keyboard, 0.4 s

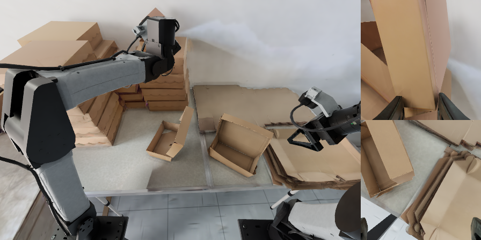R 342 361 289, -27 87 40, 84 1 54, 95. L -70 222 600, -11 14 98, 79 -59 17, 32. Camera 572, -2 72 70, 100 3 0

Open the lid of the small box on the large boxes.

R> x1 L> f1 x1
